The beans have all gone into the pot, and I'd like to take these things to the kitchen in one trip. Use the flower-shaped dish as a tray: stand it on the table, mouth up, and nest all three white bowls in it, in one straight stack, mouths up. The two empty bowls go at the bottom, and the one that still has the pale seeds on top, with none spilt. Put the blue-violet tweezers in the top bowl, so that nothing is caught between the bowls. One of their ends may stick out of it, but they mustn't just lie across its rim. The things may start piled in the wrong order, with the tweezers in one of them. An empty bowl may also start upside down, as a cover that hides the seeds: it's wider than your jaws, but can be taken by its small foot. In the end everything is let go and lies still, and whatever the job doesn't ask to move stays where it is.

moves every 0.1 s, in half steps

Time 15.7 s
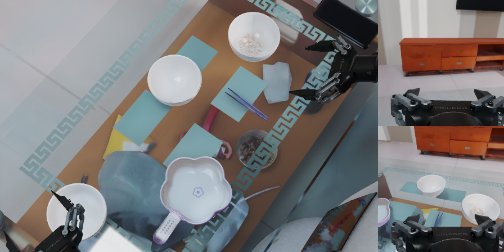C567 R551739381425559531538498593104e664700290 L424738312433528569571499570103e542734201

R491522492494508489481
R482544484486516477481
R466544475484516475467e600378697
R478564464482516466477e575368749
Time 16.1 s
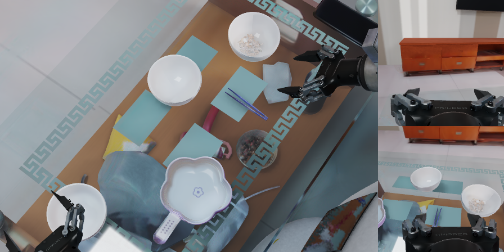C567 R547745381436569535548500588074e671692308 L424738312433528569571499570103e542734201

R490554467486510474486e536404688
R494554465486510471477e498436676
R489544474489510477480
R482530484493508483487
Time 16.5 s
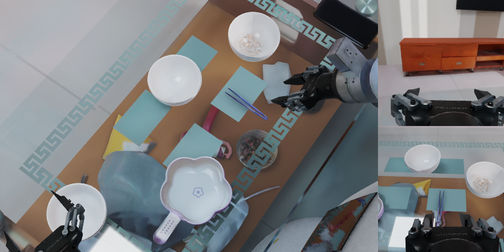C567 R545755376453582533556499583049e672681339 L424738312433528569571499570103e542734201

R487516491495504490500e472490577
R490512493495504493480e473484570
R493516496495506490481
R493516496497504492487
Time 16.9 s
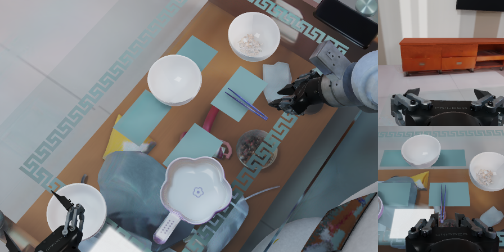C567 R543758374460586531559499580030e666681352 L424738312433528569571499570103e542734201

R491512498498504493500e472486555
R494512497497504495500e470470564
R494508500500502494500
R497510497497504495500
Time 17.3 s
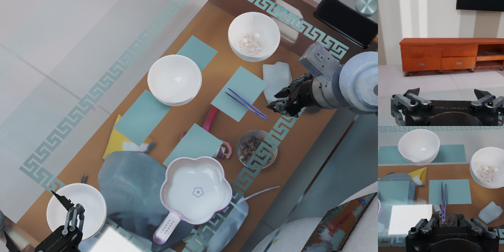C567 R542761374465588530562498579028e660679361 L424738312433528569571499570103e542734201

R493508496497504495500e474486541
R494506500e473468548
R499502504
hold
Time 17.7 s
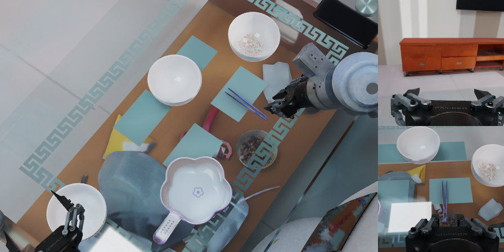C567 R541762373467589530563497578028e656678367 L424738312433528569571499570103e542734201

hold
hold
R485524511
R470548522
R466556526500504500500e465550509
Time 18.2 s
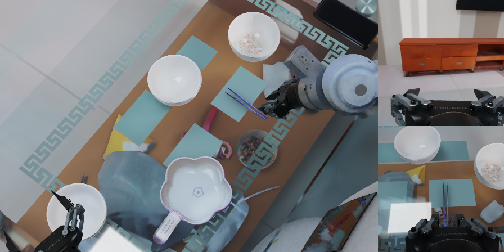C567 R538768376467589530563497578028e654684366 L424738312433528569571499570103e542734201

R469556526e463536515
R477546523
R484540515
R489526509e483500517
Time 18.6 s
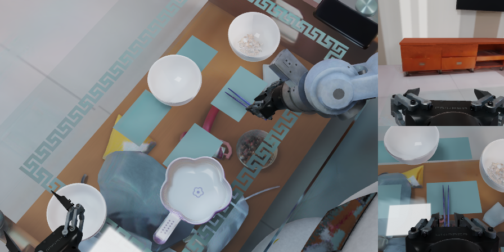C567 R533777379467589531564497577028e649690368 L424738312433528569571499570103e542734201

R493518505e483486525
R496508507500500500480
R497506503500500500480
R497502503500500500478
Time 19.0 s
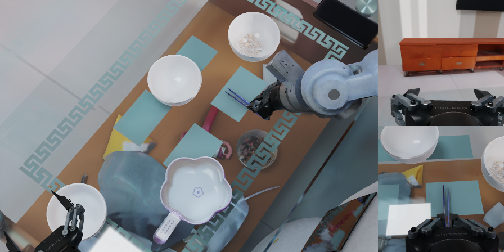C567 R533779380467589531564497577009e647688370 L424738312433528569571499570103e542734201

R497500500500500500489e495492509
R499500499500500500494e496492510
R500500500500500500494
R500500500500500500494
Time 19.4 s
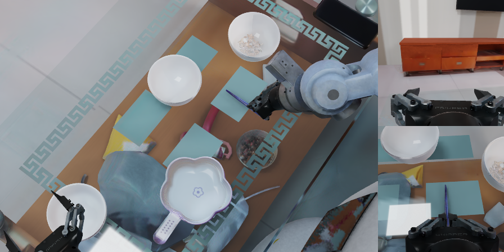C567 R532779380467589531564497577006e646687372 L424738312433528569571499570103e542734201

R500480500
R500460500
R497434503
R497422500e500442530
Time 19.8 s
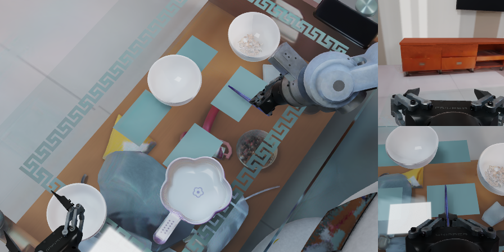C567 R533770380468590530564497577006e647683374 L424738312433528569571499570103e542734201

R495428503e497442530
R496442502
R497468500
R496486502
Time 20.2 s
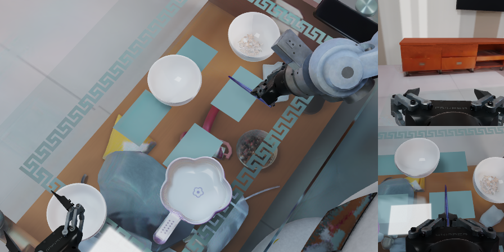C567 R533761380467590530564497577006e647674377 L424738312433528569571499570103e542734201

hold
hold
R501492514506486505494
R502486528512472511494
R512488535515468511494
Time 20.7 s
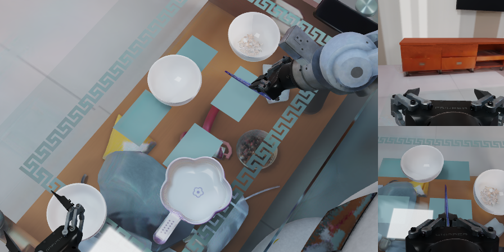C567 R532758383457585530553496585006e648661380 L424738312433528569571499570103e542734201

R513492533516466509494
R515496535517466505494
R516498536517468502494
R515498537517468502494
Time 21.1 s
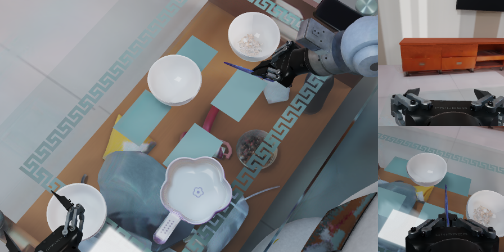C567 R533756390445579528530487595006e644638382 L424738312433528569571499570103e542734201

R515500540517468499494
R516500542520468496494
R512498543520468496494
R512500540519470493494
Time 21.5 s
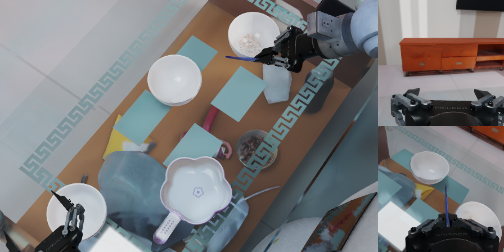C567 R535755397440576524505473596006e641629383 L424738312433528569571499570103e542734201

R512500543519470490494
R508496539516468488494
R507494544518470486494
R507494544519472482494
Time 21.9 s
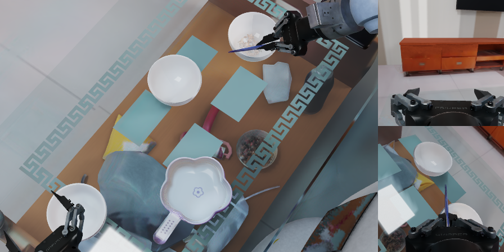C567 R537755404442579520480462590006e638625383 L424738312433528569571499570103e542734201

R508496539517472481494
R506494538516472479494
R509496538514472478494
R505494537514472478494
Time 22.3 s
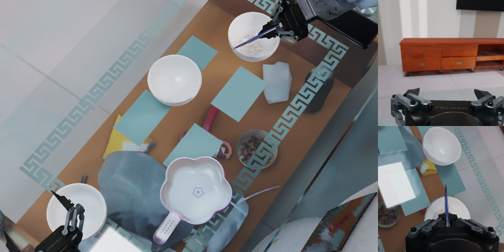C567 R538754412452586517452458577006e632621385 L424738312433528569571499570103e542734201

R506496538513472477494
R506494535511472475494
R505494534511474475494
R501496520505484486494
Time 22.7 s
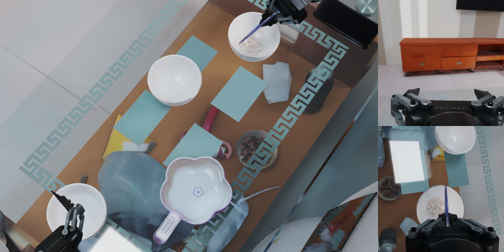C567 R539753418462591516434461565006e623616386 L424738312433528569571499570103e542734201

R502498515504486487494
R508500518505484483494
R501494520505484483494
R502498513504490490494
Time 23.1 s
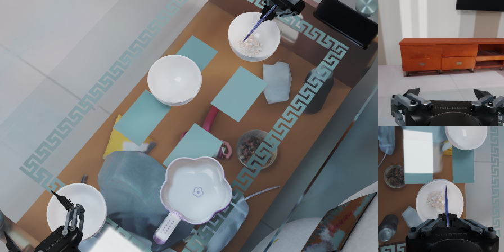C567 R540753421470594515424467557006e615613387 L424738312433528569571499570103e542734201

R502498510504492493494
R503498508501490490494
R501496511502488489494
R502496515505488488494
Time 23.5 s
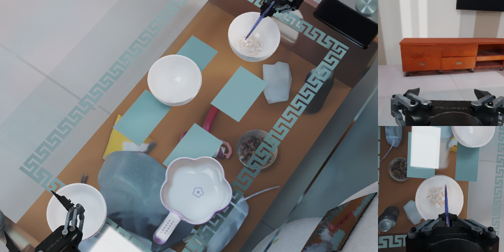C567 R541753423476596515418472550006e610611387 L424738312433528569571499570103e542734201

R503498511502490489494
R500498508501494493494
R500498506
hold
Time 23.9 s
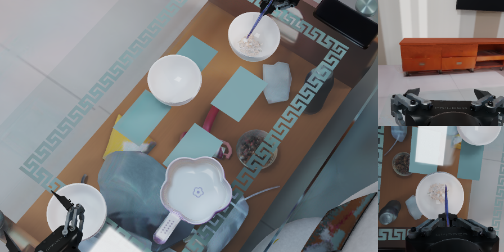C567 R541752424479597515415475547006e606610388 L424738312433528569571499570103e542734201

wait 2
R501520499
R504540498
R504532498
R501526501
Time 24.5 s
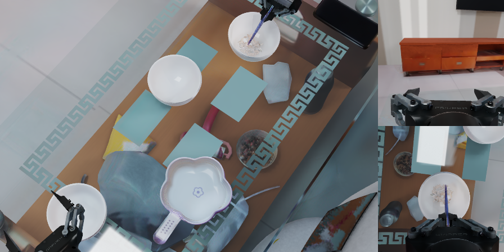C567 R541758423480597515415475547006e604613389 L424738312433528569571499570103e542734201

R497528503
R503530500e501524511
R501518501e505518507
R499514501
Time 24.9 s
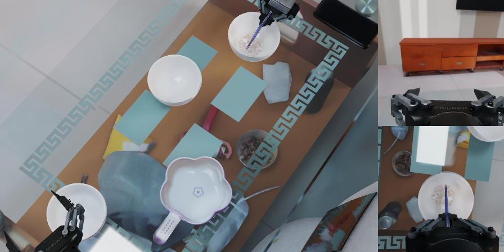C567 R542763423480597515415475547006e603616391 L424738312433528569571499570103e542734201

R497514503
R500514503
R500510503
R499510501
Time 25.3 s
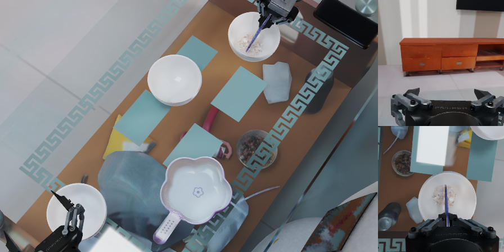C567 R542765423480597515415475547006e602618392 L424738312433528569571499570103e542734201

R497510503
R500512503
R500506503
R499502501500500500516
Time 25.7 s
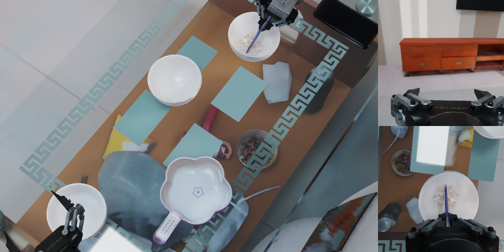C567 R542767423480597515415475547007e601619392 L424738312433528569571499570103e542734201

R497500503501500501516
R499500501501500501513
hold
hold
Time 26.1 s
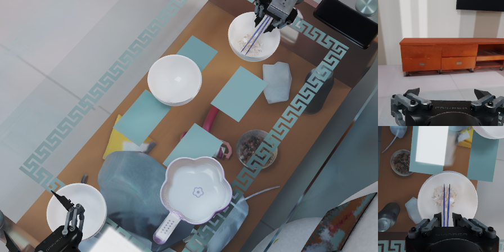C567 R541767423479597515415475547021e602618392 L424738312433528569571499570103e542734201

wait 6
R505470497
R509440492
R487434472499494501500
R469442451499486501500
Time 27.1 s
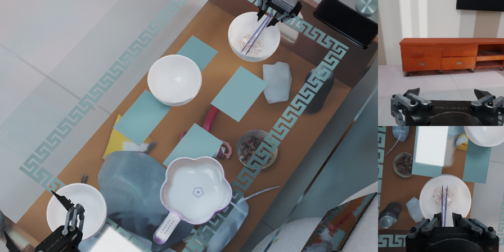C567 R541757420478597515414474545021e606613389 L424738312433528569571499570103e542734201

R456468442499482501505
R449492443499482501505e482500502
R449504446499482499500e475508507
R449504446499482499500
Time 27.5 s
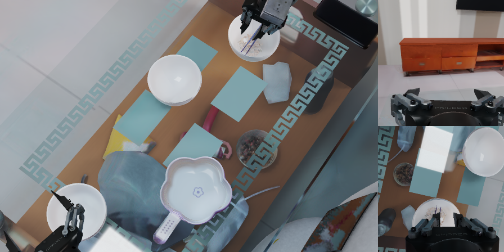C567 R529755408476597511409474532026e601611389 L424738312433528569571499570103e542734201

R446502446499482501500
R449504446499482501500
R449504446500482500500
R450504450500484500500
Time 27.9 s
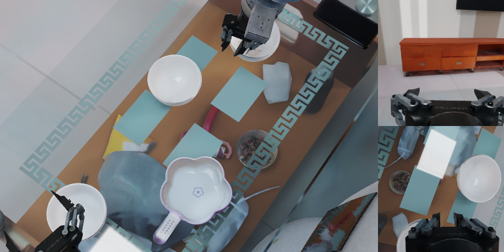C567 R520755400475596508406474522026e594611389 L424738312433528569571499570103e542734201

R458504457497486500500e470508503
R468504466497488500500e480510504
R482502481500494500500
R485500484500496500506
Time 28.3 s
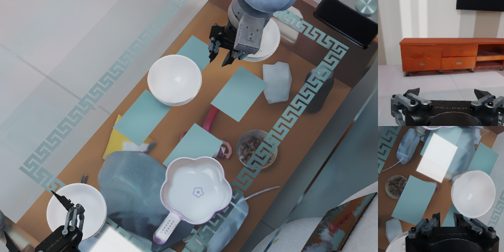C567 R515755394474596506405473517026e589612389 L424738312433528569571499570103e542734201

R483502483500494500506
R482502481500494500500
R485502484499494501500
R488500487
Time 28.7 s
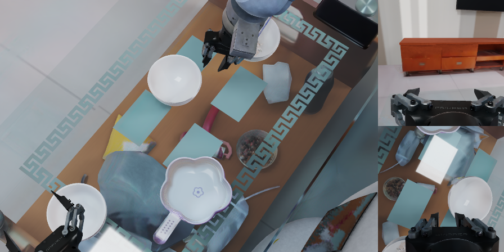C567 R512756392473596505405473513031e587612389 L424738312433528569571499570103e542734201

R489500488499496499500
R488500487
R488500489500496500500
R492502491
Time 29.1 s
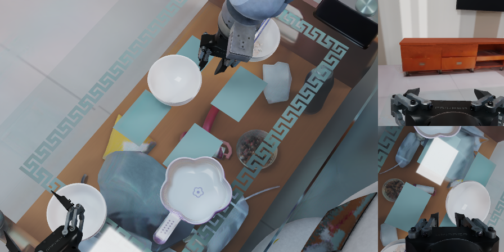C567 R510756390474596504404473511031e585612389 L424738312433528569571499570103e542734201

R493502493
R495502493
R497500497
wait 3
R491526498
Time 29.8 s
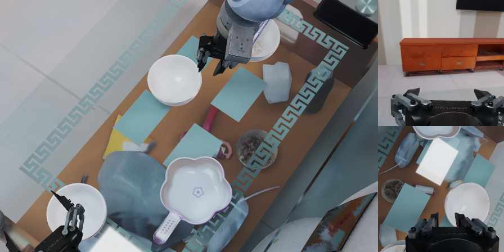C567 R509756389473596504404473511031e583613389 L424738312433528569571499570103e542734201

R487550499
R492558500
R489552503
R490536502
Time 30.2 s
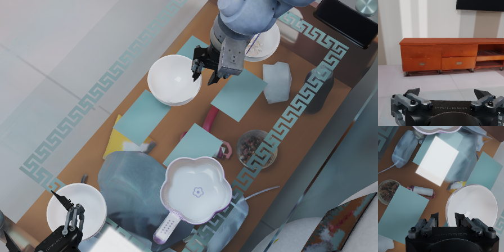C567 R507768389474596504404473511031e577620391 L424738312433528569571499570103e542734201

R493526502
R495512503500500500469
R499504501500500500469
R499498501500500500480
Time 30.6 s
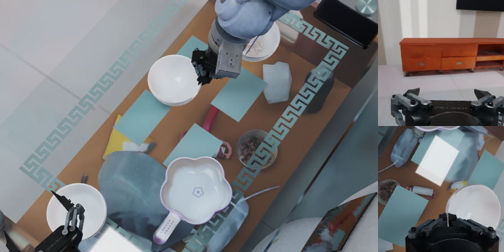C567 R506769389474596504404473511004e575621391 L424738312433528569571499570103e542734201

hold
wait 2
R500476500
R500454500
R496444502e538472496
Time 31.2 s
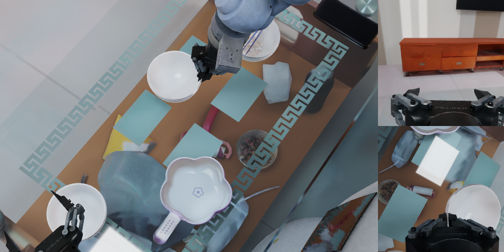C567 R507763389474597504404474511004e578618390 L424738312433528569571499570103e542734201

R499446501e540476498
R497466500
R494486500
hold
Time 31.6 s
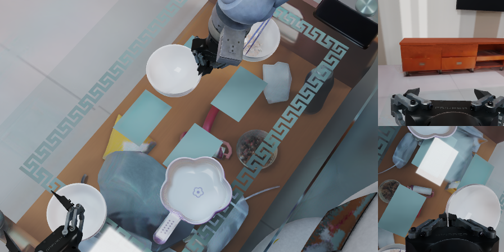C567 R506758389474596504404474511004e582615390 L424738312433528569571499570103e542734201

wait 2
R506490476500492500496
R510482450500484500496
R513484431500482500496
R516490428500480500496
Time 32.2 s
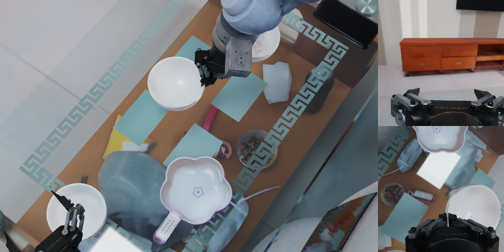C567 R508755379473596501404473501004e583613389 L424738312433528569571499570103e542734201

R515492433499482501496
R515494435500482500496
R516498431500480500496
R512498433500482500496e496500499
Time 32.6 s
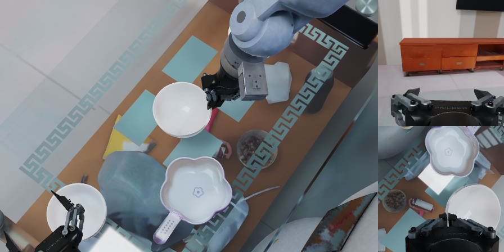C567 R511754366473596498404473488004e581610388 L424738312433528569571499570103e542734201

R512498433500482500496e494502500
R514500427497482500496
R516502431499482499496
R512504436500482500496
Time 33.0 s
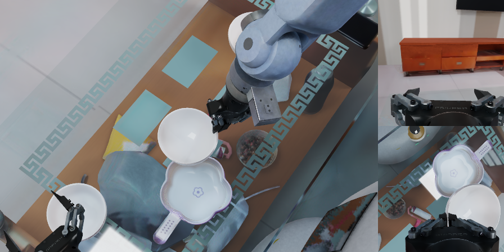C567 R513754353474596494407473476004e579610387 L424738312433528569571499570103e542734201

R509504439499484501496
R512504444499486499496
R509504457500488500496
R504502474500494500496
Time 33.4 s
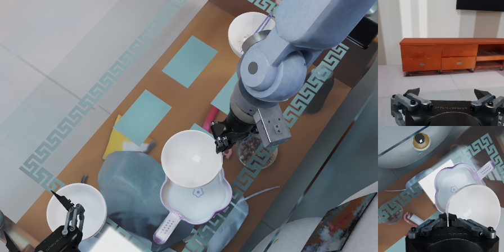C567 R515755344474596492409473468004e574610386 L424738312433528569571499570103e542734201

R505504480500496500496
R505504480500494500496
R504506477500494500496
R503504481499494501496
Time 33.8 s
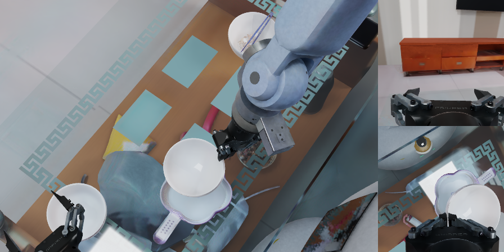C567 R516756340474596491411473464004e572611386 L424738312433528569571499570103e542734201

R503502484e497508503
R504502487
R504504487500496500496
R504504487
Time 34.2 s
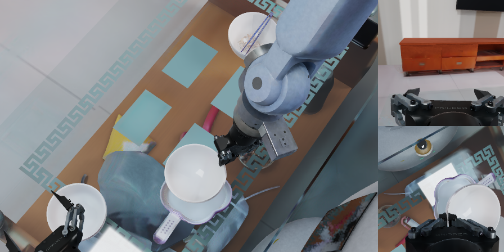C567 R517756338474596490412473462004e571612386 L424738312433528569571499570103e542734201

R502502489
R500500492
R498500496
hold
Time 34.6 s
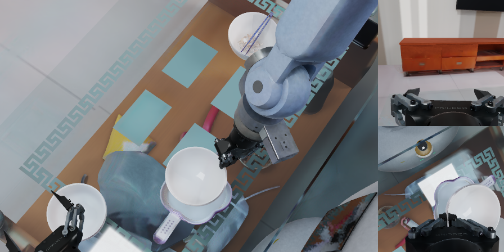C567 R517756337475596490412473462004e570613386 L424738312433528569571499570103e542734201

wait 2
R500520497
R500534500
R504536501
R502524504
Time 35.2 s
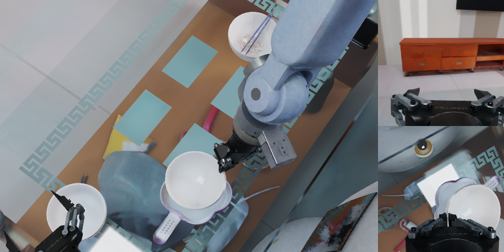C567 R517762336474596490412472462004e567616386 L424738312433528569571499570103e542734201

R501520501
R500520503
R503518503
R502516504
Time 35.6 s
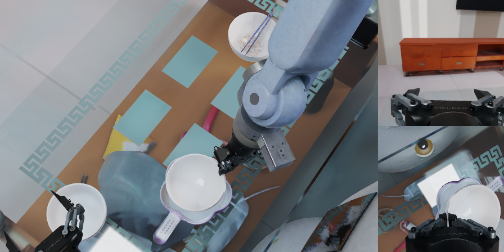C567 R517765336474596490412472462004e565619387 L424738312433528569571499570103e542734201

R500514503
R500514503
R500512503
R502512504
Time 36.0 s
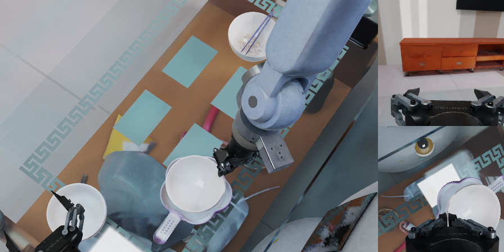C567 R517767336474596490412472462004e564621387 L424738312433528569571499570103e542734201

R502508504501498499520
R503504503501500499520
R501502501500500500516
R501500501500500500505
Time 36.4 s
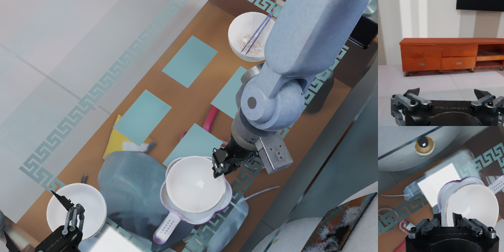C567 R516768336474596490412472461022e563620387 L424738312433528569571499570103e542734200

hold
R504502501
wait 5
R507470501 L507504498490510505494
R514442505 L515510495481520507494
R506452505 L511508494485516505495e450480442
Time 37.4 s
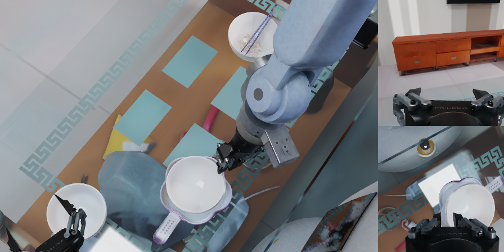C567 R518762337475596490412473461023e569616387 L426740311438532572577506564098e537732195

R516466525500508500500 L510504495486514506493e450478445
R527466545500516500500 L515508498482518508494
R524464548500518500500 L513506498483518507500
R525480550500520500500 L511504497486518506494
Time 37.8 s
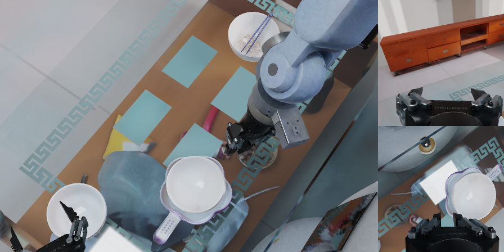C567 R523755345474596492408473471023e582611388 L429741310445537575583516553092e528728185

R526494561501524501500 L511506497485518508495
R528502562501526499500e572514513 L511506497483518507500
R525500565500526500500e573516512 L513506498483518507494e446470465
R524500569501528501500 L510504498482518508494
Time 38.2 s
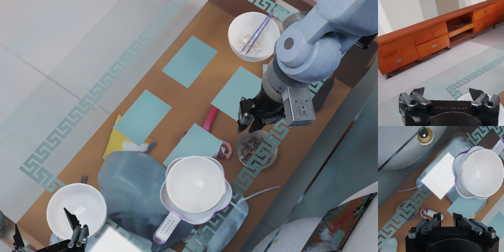C567 R529755357473596497404473488023e596612390 L431743309453544576588526539085e519722178

R522500565503526500500 L513506498483518507500
R525500565501526499505 L511504499485518508494
R525500571500528500505e569516498 L511506497482520508495
R524500567501526501500e566518498 L510506495483518507500
